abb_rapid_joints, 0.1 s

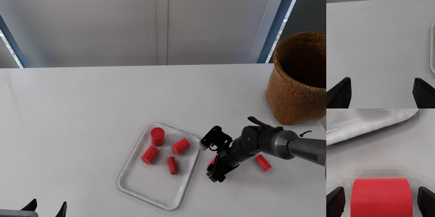R joints 23 106 -51 18 28 -44, 318 -149 25, 17 20 -96, 75 -66 -1, 80. L joints -6 1 2 1 28 -3, 169 288 138, 90 -5 -42, -9 -99 -7, 69. Camera -13 28 730, 62 -1 -79, -2 -100 0
T_ROB_R: MoveAbsJ [22.9,106.0,-51.4,18.1,28.2,-43.6], vmax, fine, tool0;
T_ROB_R: g_MoveTo 80.0;
T_ROB_L: MoveAbsJ [-5.8,1.2,2.1,0.5,27.7,-3.4], vmax, fine, tool0;
T_ROB_L: g_MoveTo 68.9;

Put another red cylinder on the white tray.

T_ROB_R: MoveAbsJ [23.2,106.0,-51.6,17.2,28.3,-42.5], vmax, fine, tool0;
T_ROB_R: g_MoveTo 40.5;
T_ROB_L: g_MoveTo 69.6;
